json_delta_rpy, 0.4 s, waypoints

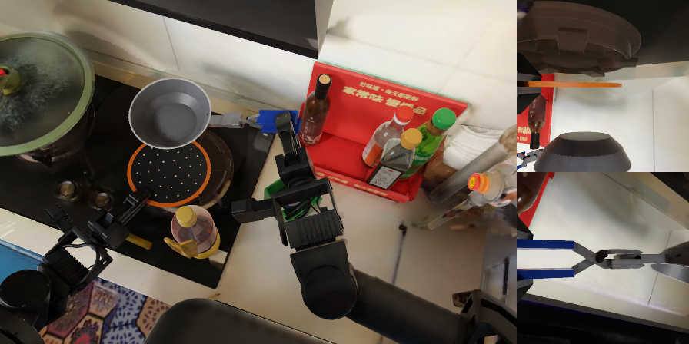R 496 90 261, 87 48 -13, -5 34 94, 36. L 314 354 89, 94 -30 -13, 12 -4 99, 5. Camera 148 22 886, 36 13 -93, 34 -94 0

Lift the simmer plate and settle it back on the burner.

{"right": {"position": {"x": 0.1, "y": 0.0, "z": 0.4}, "rotation": {"roll": 0.0, "pitch": -0.1, "yaw": 0.0}, "grip": 0.00}, "left": {"position": {"x": 1.6, "y": -1.2, "z": -10.5}, "rotation": {"roll": 0.0, "pitch": 0.0, "yaw": 0.4}, "grip": 0.50}}
